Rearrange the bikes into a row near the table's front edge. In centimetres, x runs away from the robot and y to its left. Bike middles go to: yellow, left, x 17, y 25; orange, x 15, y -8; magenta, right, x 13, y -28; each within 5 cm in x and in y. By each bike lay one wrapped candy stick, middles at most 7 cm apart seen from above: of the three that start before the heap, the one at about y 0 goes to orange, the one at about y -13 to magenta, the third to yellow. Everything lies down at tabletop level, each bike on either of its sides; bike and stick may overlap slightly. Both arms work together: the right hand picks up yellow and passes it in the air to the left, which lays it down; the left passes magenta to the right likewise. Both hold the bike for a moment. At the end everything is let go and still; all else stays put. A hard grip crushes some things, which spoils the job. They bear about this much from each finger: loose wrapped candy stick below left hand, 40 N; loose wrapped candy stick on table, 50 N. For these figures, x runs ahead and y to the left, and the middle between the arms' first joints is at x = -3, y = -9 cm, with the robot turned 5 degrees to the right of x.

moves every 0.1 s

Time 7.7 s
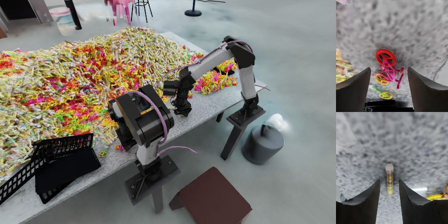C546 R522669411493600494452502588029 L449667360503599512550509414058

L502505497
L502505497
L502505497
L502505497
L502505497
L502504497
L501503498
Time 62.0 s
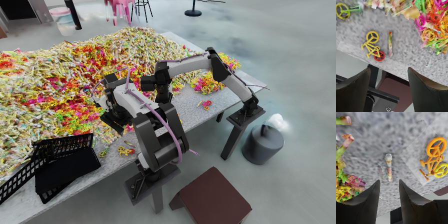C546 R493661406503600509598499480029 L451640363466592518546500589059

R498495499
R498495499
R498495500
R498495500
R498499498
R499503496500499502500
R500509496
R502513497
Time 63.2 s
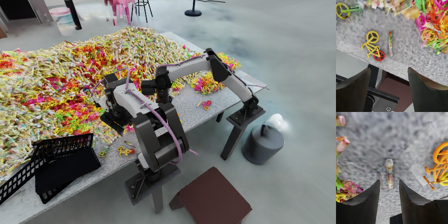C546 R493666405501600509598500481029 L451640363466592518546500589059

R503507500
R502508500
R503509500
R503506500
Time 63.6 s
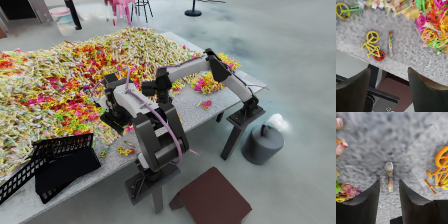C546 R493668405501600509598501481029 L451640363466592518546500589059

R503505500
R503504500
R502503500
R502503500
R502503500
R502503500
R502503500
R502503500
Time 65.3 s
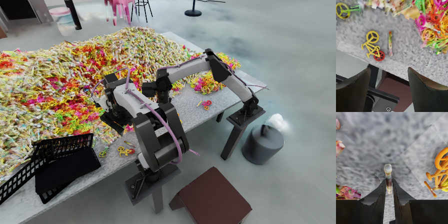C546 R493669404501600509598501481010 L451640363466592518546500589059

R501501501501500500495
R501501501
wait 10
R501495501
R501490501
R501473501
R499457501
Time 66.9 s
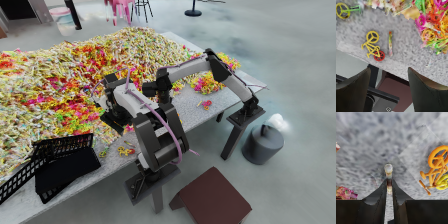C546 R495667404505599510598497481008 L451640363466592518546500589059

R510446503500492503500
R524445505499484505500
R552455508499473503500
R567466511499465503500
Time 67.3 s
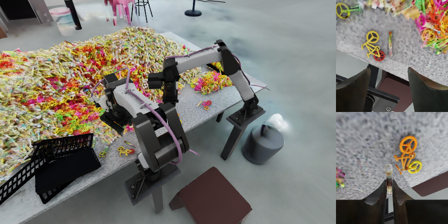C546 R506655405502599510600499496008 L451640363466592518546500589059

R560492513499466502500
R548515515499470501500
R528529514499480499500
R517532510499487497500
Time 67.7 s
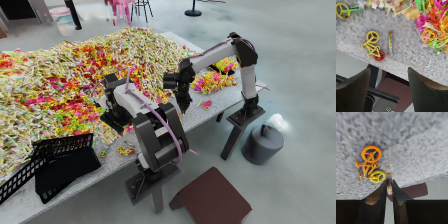C546 R520660408497599510598500522008 L451640363466592518546500589059

R504519506499493500500
R502513504499496500500
R503511504499498498500
R502510504
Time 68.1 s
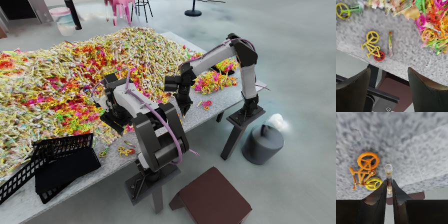C546 R521664408496599510597502525008 L451640363466592518546500589059

R501509504
R502508504
R502506504
R502505504
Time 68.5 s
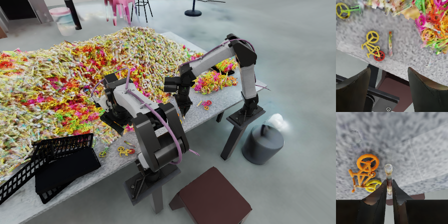C546 R520665408496599510597501525008 L451640363466592518546500589059

R502505504499499499512
R502505504499499499512
R502504504499499498509
R501503504
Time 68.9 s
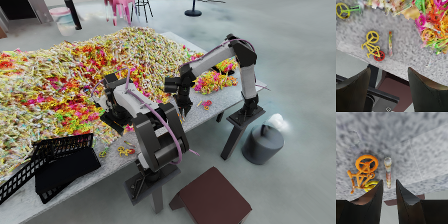C546 R521665408496599510597501525019 L451640363466592518546500589059

R501502504
R501502504
R501503504
R501503504
R501495503
R502487503
R501464501500499500500
R497441500502499503500
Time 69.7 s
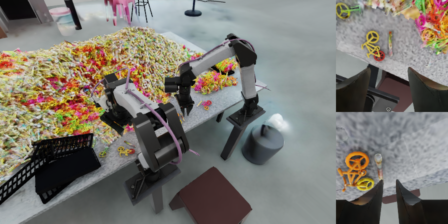C546 R524662408503599510597495525020 L451640363466592518546500589059

R490430501512499509531
R486428502521499515531
R489446502522499513526
R492463506519501510510
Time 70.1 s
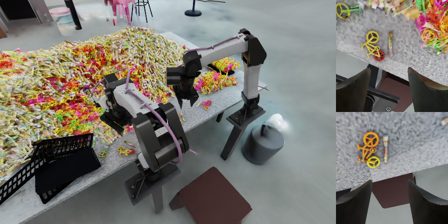C546 R523645406494596527596498529057 L451640363466592518546500589059

R494478510512503507505
R495484509507503506500
R495485506503502505500
R496485503501501504500
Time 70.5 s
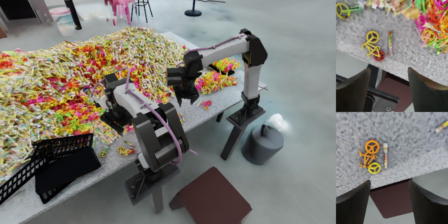C546 R522644408493594534596497527060 L451640363466592518546500589059

R496485502501501504500
R496485501500501504500
R496486501500500504500
R496486501500500504500
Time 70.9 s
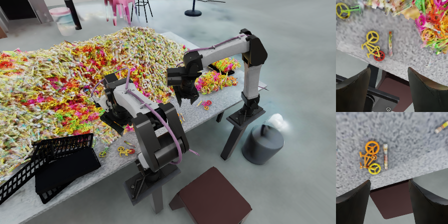C546 R522644409493593535596498527060 L451640363466592518546500589059

R496486501500500504500
R497486501500500504500
R497486501500500503500
R497486500500500503500
R496486500500500504500
R496486500500500504500
R496486500500500504500
R496486500499500504500
R497486500499500504500
R497487500500500503500
R497488500
R497489500
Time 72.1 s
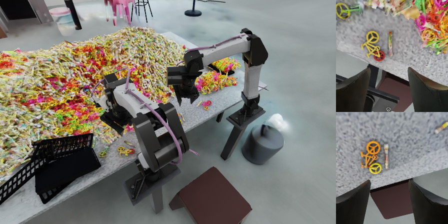C546 R522643409492593535596498527060 L451640363466592518546500589059

R497490500
R497491500
R497491500
R497491500
R497491500
R497491500
R497491500
R497491500
R498493500
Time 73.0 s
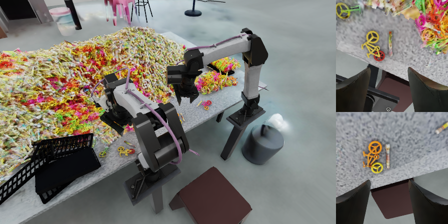C546 R521642409491593535596499527060 L451640363466592518546500589059

R500495500
R500496500
R500497500
R500497500
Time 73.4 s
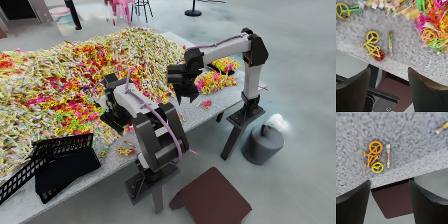C546 R521641409491593535596500527060 L451640363466592518546500589059

R500497500
R500497500
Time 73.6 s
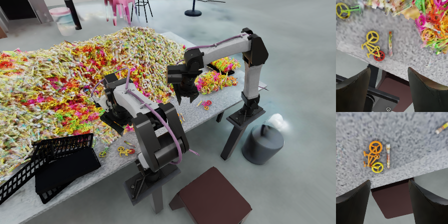C546 R521641409491593535596500527060 L451640363466592518546500589059

done
